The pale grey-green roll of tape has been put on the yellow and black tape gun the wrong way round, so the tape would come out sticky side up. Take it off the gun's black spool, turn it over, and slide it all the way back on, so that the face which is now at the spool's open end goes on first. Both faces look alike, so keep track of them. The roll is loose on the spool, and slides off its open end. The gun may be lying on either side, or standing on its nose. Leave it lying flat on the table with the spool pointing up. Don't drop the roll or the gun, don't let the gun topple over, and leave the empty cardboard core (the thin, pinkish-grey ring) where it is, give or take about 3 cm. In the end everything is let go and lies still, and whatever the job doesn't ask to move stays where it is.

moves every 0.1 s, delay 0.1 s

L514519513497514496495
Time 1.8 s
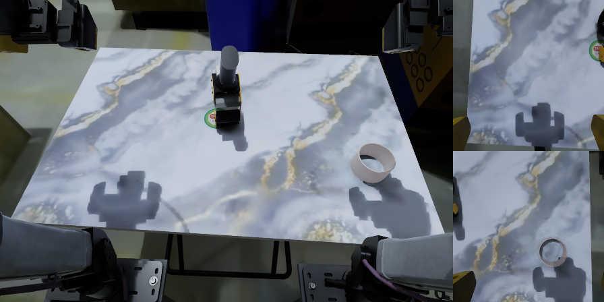C556 R572564337502588548600501494094 L433564341503589546600498499094

L528538527494528493495
L541555538492539488500
L549560543493544485500
L551556543498545482500
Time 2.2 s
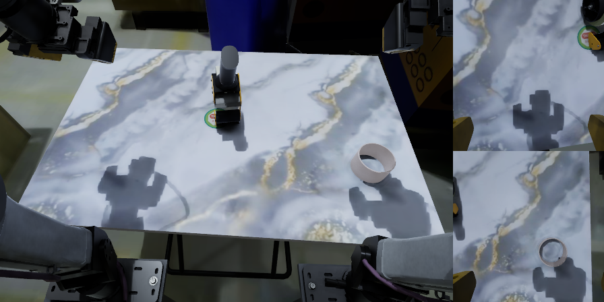C556 R572564337502588548600501494094 L441579350521592533595488472090

L552551542502544480500
L553549541505543477500
L554550540506542475500
L554548540508539473500
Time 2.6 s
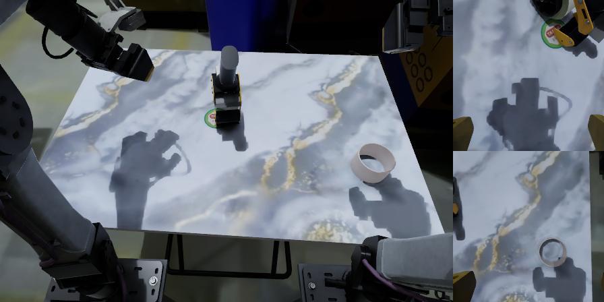C556 R572564337502588548600501494094 L454600364549586515572470437090

L554543542510537471500
L554540542512533469500
L553539540513530467500
L553540537512527466500
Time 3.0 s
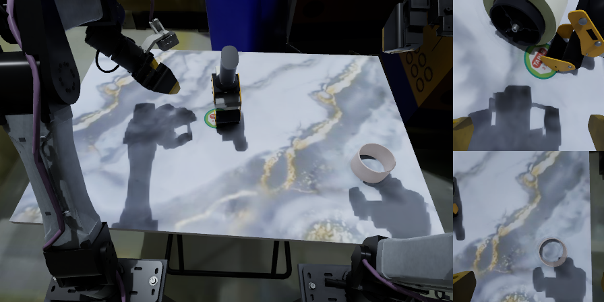C556 R572564337502588548600501494094 L468619379570571500538462416090

L552540535511524465500
L538521519507516473500
L524502501502509481500
L512484490498504487500
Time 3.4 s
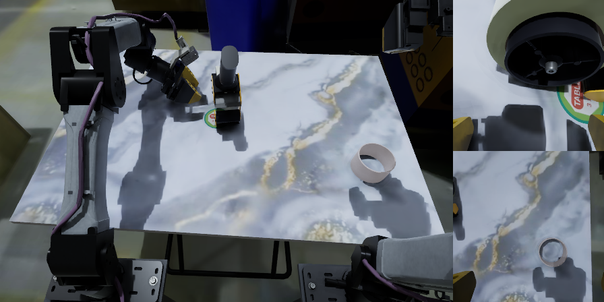C556 R572564337502588548600501494094 L480635389583555490511466406090

L506479493498501490500
L504483495497500492500
L504487494496499493500
L502489495496499495500
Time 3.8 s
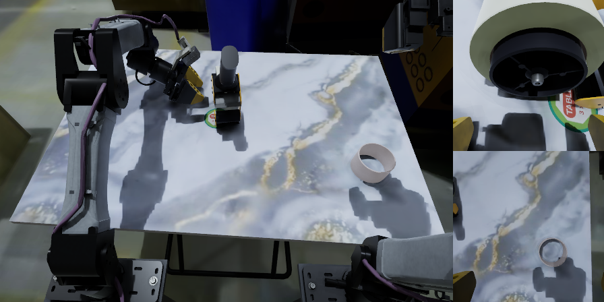C556 R572564337502588548600501494094 L482632388586550489508466406090

L501492497497499497500
L500494498
L499496500
L499497501
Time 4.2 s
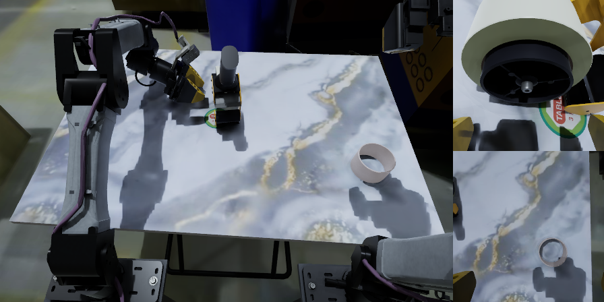C556 R572564337502588548600501494094 L482630387588547488507463407090

L499498502
L499498502
L499498502
L500499501
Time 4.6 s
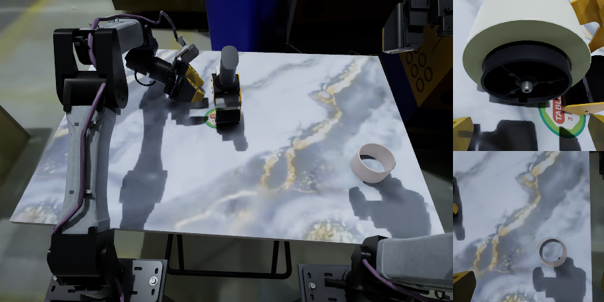C556 R572564337502588548600501494094 L482630387588547489507463407090

hold
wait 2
L506500502501499500494
L512500503501497499494
L515500503501497499500
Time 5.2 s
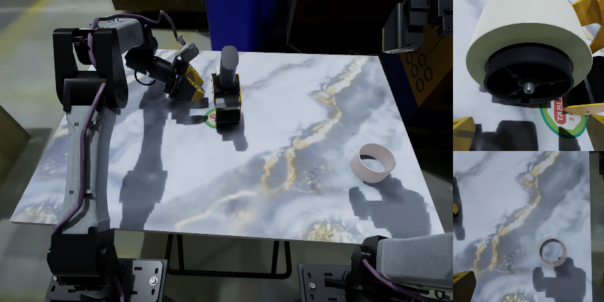C556 R572564337502588548600501494094 L482630388588547490509463407084

L515499504502498499500
L516498505503499498500
L515499503
L514499502501501498500
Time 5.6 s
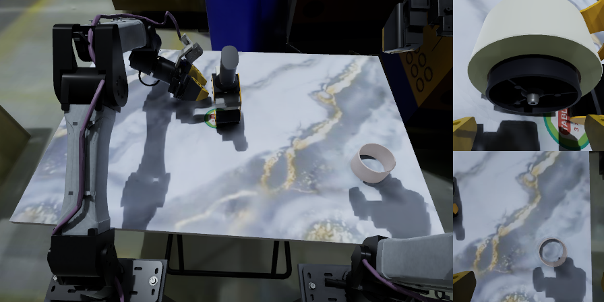C556 R572564337502588548600501494094 L485630389588547492511464407084

L511498502
L512498502
L513499501500502498500
L512501501
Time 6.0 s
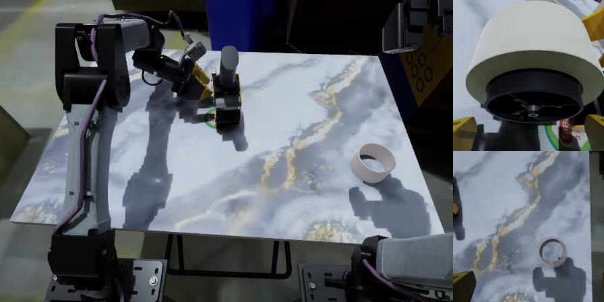C556 R572564337502588548600501494094 L487629389588547492510465407084

L511501501
L508505499
L506507498
L505507498
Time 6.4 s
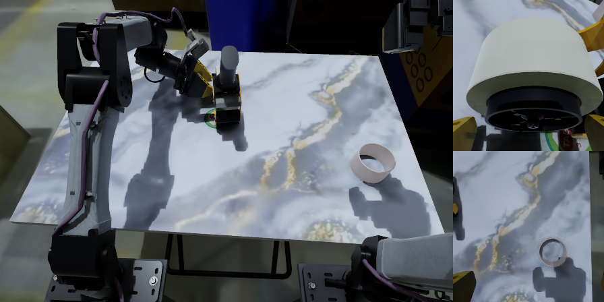C556 R572564337502588548600501494094 L489628390588547492509466406084

L505507498
L505508498
L504508498
L502509498
L500508499
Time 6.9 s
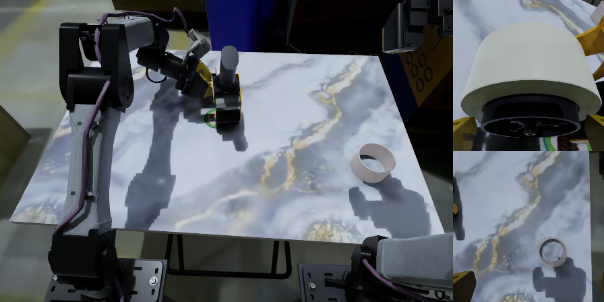C556 R572564337502588548600501494094 L490628389589545491508465407084

L499505500
L499502500
hold
hold
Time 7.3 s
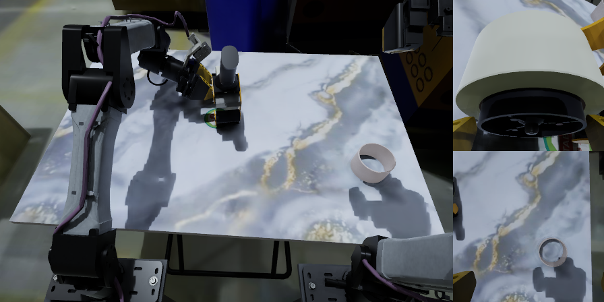C556 R572564337502588548600501494094 L490630389589545490508464407084

hold
L500500500501501501460
L500500500501501501460
L499500500501500501460
L499500501501500501460
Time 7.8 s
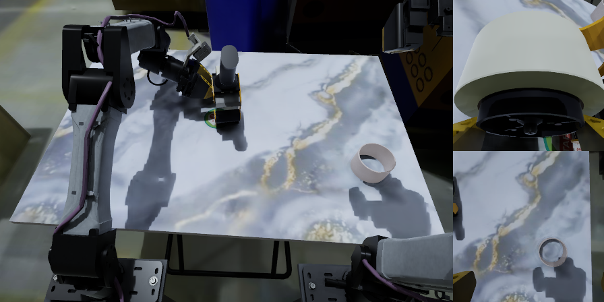C556 R572564337502588548600501494094 L490630389589545490508464407069

L499500501501500501460
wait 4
L500495500
L500490500
L500481501502501502490
L500472501503501503490
L504464501507503507490
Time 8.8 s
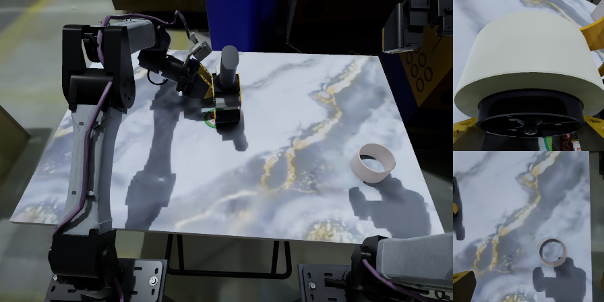C556 R572564337502588548600501494094 L490629389587548490508465407069

L508458500511505509490
L511452501516506512490
L511446502521508515490
L511441502524508516490
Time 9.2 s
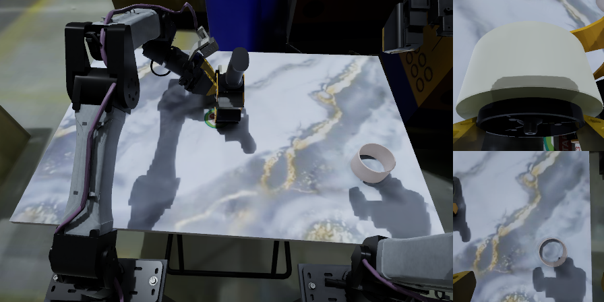C556 R572564337502588548600501494094 L493626389580559489507473404069

L510438503526508517490
L508436503527507516490
L506434504527507516490
L505433503527506516490
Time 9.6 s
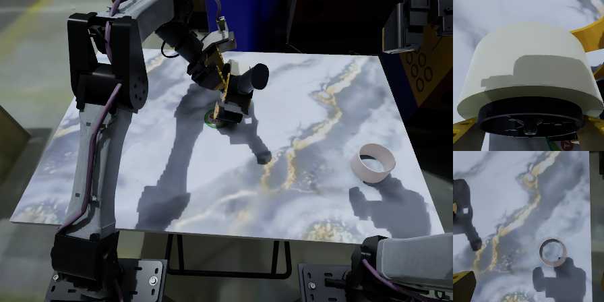C556 R572564337502588548600501494094 L497619389564577494500493400069

L506432501526506515490
L505435496524506516490
L507436494524506516490
L504442492522506517490
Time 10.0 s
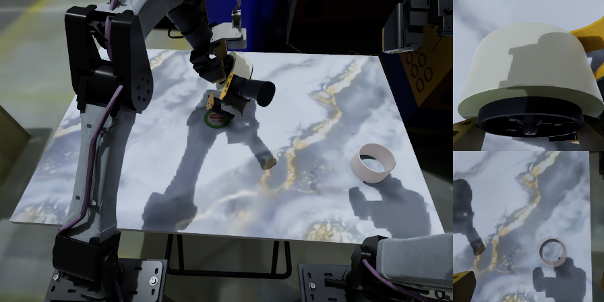C556 R572564337502588548600501494094 L498613389545589504491509401069

L501447491521506519490
L496456489518505520490
L493464488517505522490
L489472486514505523490
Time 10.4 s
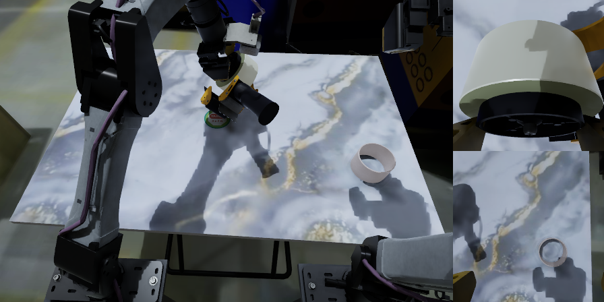C556 R572564337502588548600501494094 L500609385524596512479517404069

L486477485512505524490
L484481485511506524490
L482483485510506525490
L480483485510507525490
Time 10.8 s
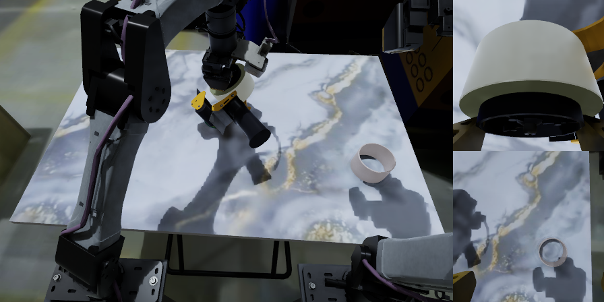C556 R572564337502588548600501494094 L498614378499599513466512407069

L480482486510507525490
L482476491510505517490
L483473493509505516490
L483472495510505515490
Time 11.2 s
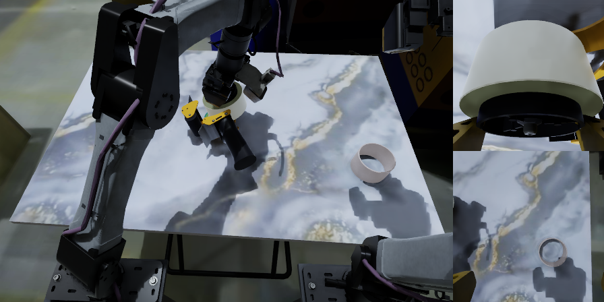C556 R572564337502588548600501494094 L496620373480597514457504410069

L482472495509505515490
L482472495508504513490
L485471495507504512490
L485471495507504511490
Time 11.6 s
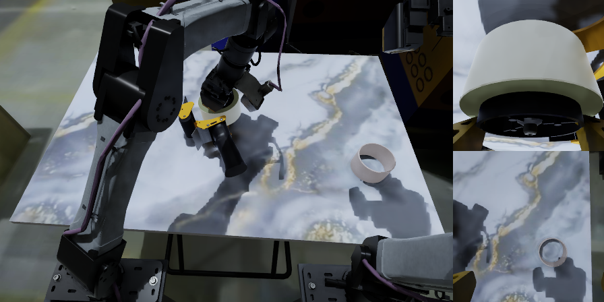C556 R572564337502588548600501494094 L494621371470594517453501412069

L484472494507504512490
L483473493506505513490
L483471495506505513490
L484470496507505512490
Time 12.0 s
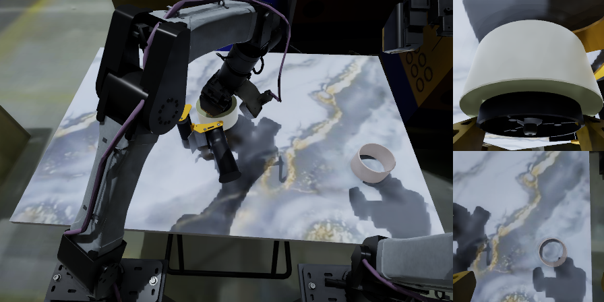C556 R572564337502588548600501494094 L493623369463591517450496414069

L484469498507503510490
L484469498506503508490
L486466500507502506490
L486466500507502506490
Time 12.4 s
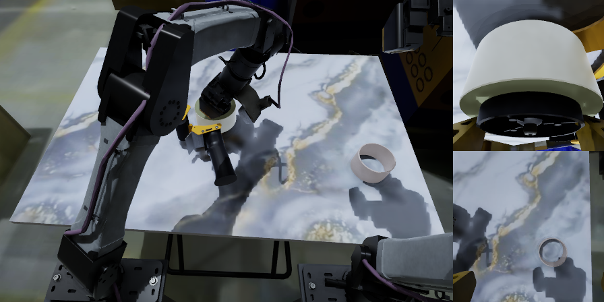C556 R572564337502588548600501494094 L492624368460590518448495414069

L487466500506502506490
L487466500506502506490
L488468500506501505490
L490474500504501504490
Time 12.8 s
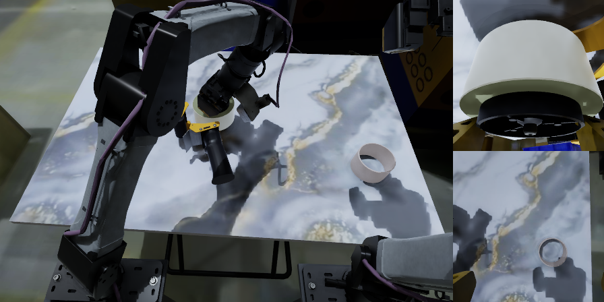C556 R572564337502588548600501494094 L490619368459588522448496415069

L493485500503501503490
L497496500
L500503501
L501504501
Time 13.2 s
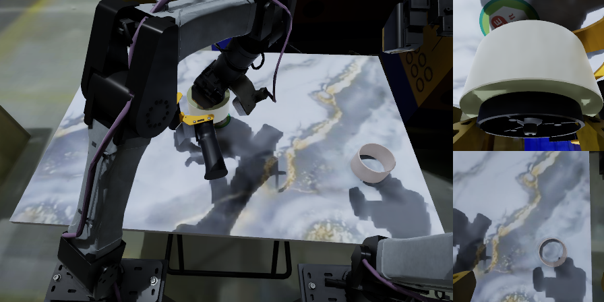C556 R572564337502588548600501494094 L488614368456587524447497415069

L501504501
L501504501
L502507500
L502510500
L502510500
L503510500
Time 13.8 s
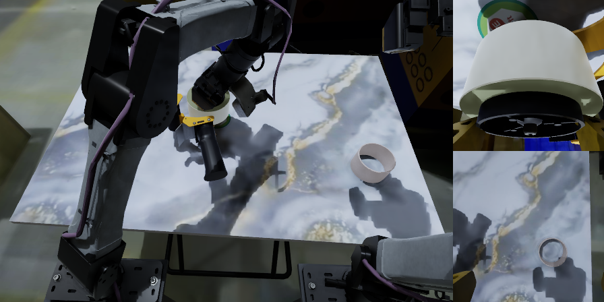C556 R572564337502588548600501494094 L488616368456587524447496415069

L503510501500499499490
L503510501
L503511501
L503514500
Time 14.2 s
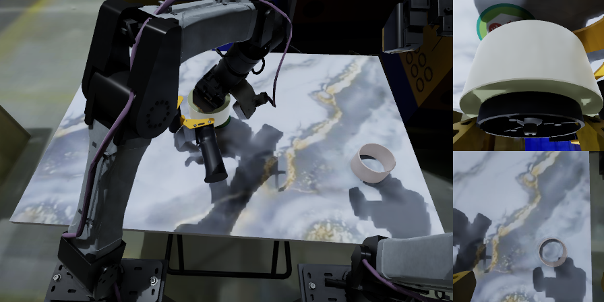C556 R572564337502588548600501494094 L489617368456587524447497415069

L503514499
L503514499499499499490
L504515500
L503514500
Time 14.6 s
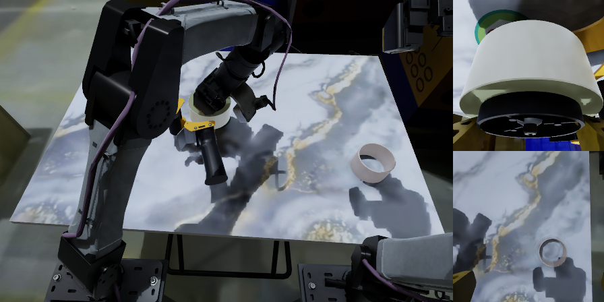C556 R572564337502588548600501494094 L489619367456587524446497416069

L503516500
L503517500
L503515500
L503516500
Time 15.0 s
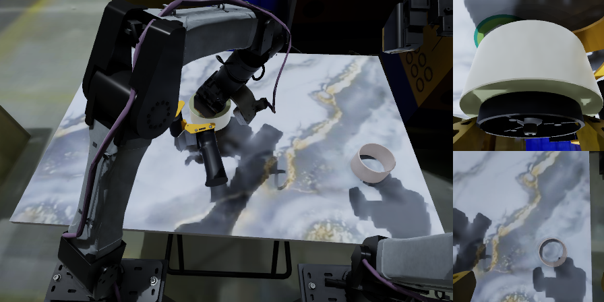C556 R572564337502588548600501494094 L489621367456587525446497416069

L503518500
L502517500
L502518500
L502519500
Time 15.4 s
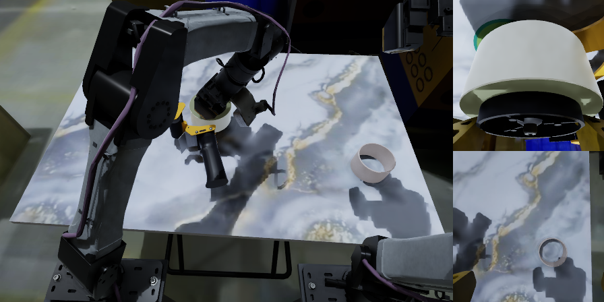C556 R572564337502588548600501494094 L489622367457587525446498416069

L502519500
L502517500
L502515500
L502515500
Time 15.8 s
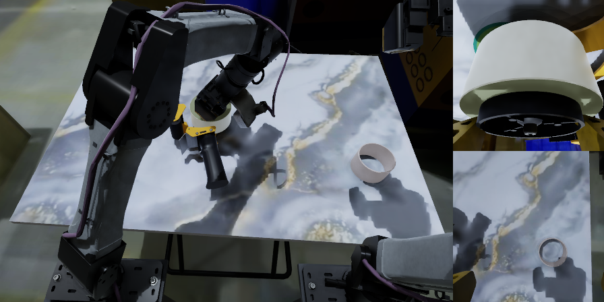C556 R572564337502588548600501494094 L489623367457587525446498416069

L502515499498498499490
L502515499497498499490
L501514499
L501511498
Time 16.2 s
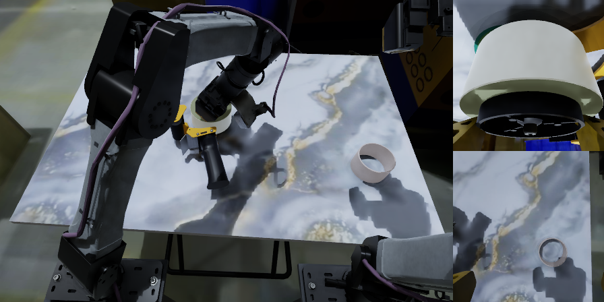C556 R572564337502588548600501494094 L489626367456587524447497415069

L502505499
L503503499
L502503499
L502503499
L503503498
L503503499
L503503499
L502503499
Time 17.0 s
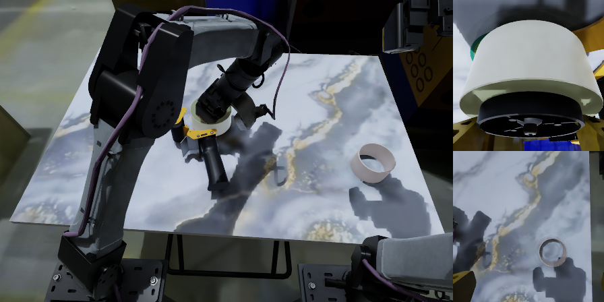C556 R572564337502588548600501494094 L489626367456587524447497415069

L502502499
L502502499
L502502499
L502502499
L502502499
L502502499
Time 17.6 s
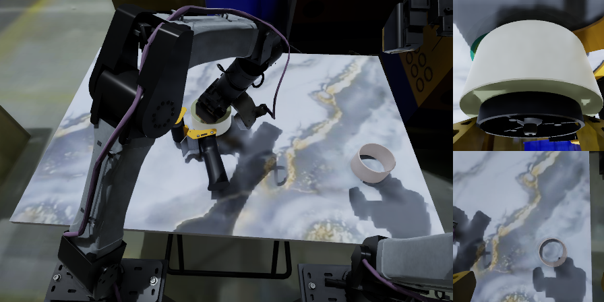C556 R572564337502588548600501494094 L489626367456587524447497415069

L501502499
L501502500
L501502500
L501502500
L501502500500500500521
L501502500500500500521
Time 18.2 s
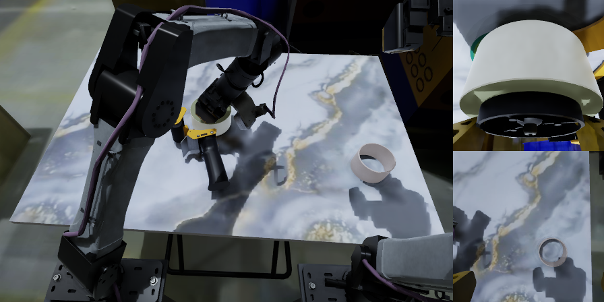C556 R572564337502588548600501494094 L489626367457587523448497415070

L500502500500500500519
L498500502
L498500502
L498500502
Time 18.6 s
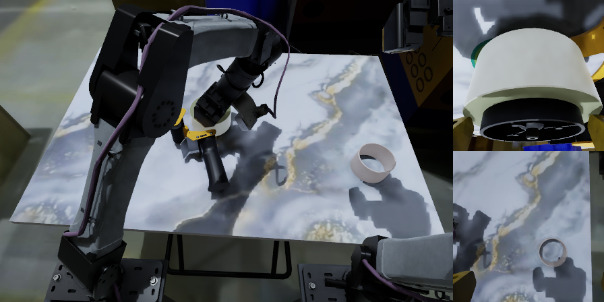C556 R572564337502588548600501494094 L490627367458588522448497415089

L498500502
L498500501
L498481501
L498462500
R481515509497487498500 L484450494505487494500
R463529518495473496500 L470447485509473486500
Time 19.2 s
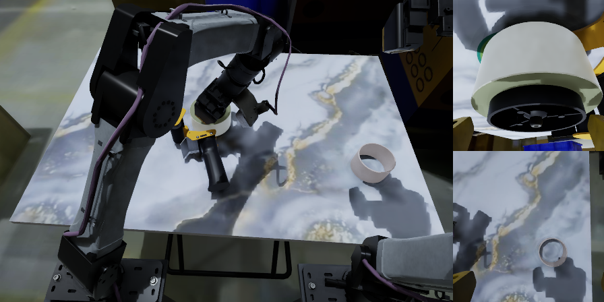C556 R571564337501588548600501496094 L491621368459588524449499414089

R448542525493461495500 L456447475511461480500
R445546529493457494500 L451442474514454476500
R445545531496456495500 L454442476516451474500
R443543531498454496500 L458447475516451474500
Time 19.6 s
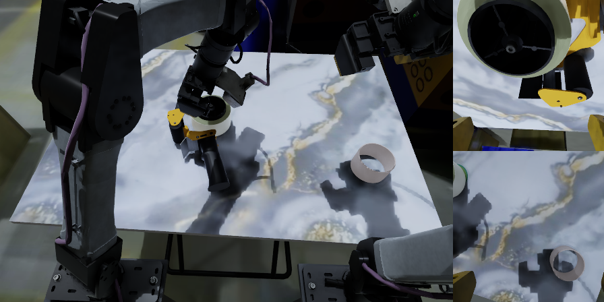C556 R554579344488593535593498536094 L477607363468593520487516402089

R443542530499454497500 L460451473515451473500
R442542530499453498500 L460453473515451473500
R441543529499452499500 L459452473515450473500
R440543528499452500500 L460451473515450472500
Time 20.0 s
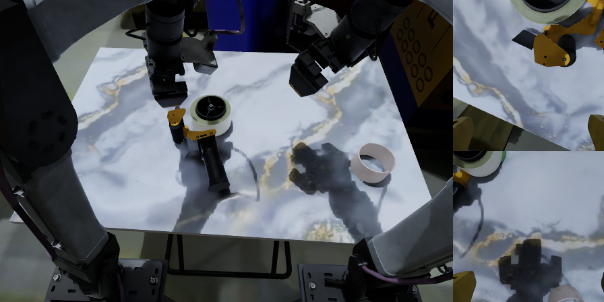C556 R537595353478595522568499574094 L462594356481596522539527412089

R440539528501452502500 L460451473516451472500
R439536528502452504500 L460452472515452472500
R439536526501452505500 L461452472516453472500
R439538525500452505500 L461452473516453471500
